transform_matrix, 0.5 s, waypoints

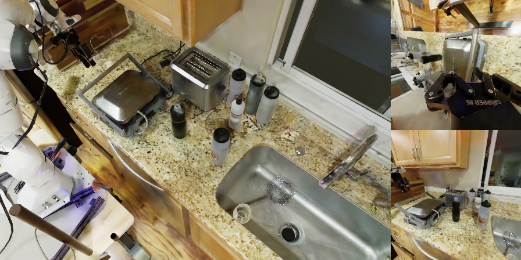R 443 234 509, 4 -59 -81, -10 80 -59, 55. Camera 55 -740 1436, 40 36 -84, 66 -75 -1
matrix: -0.994 -0.102 0.037 0.443 -0.104 0.801 -0.589 0.234 0.030 -0.590 -0.807 0.509; gripper: 0.055

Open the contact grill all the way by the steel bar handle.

matrix: -0.997 -0.061 0.050 0.462 -0.079 0.761 -0.645 0.246 0.001 -0.646 -0.763 0.462
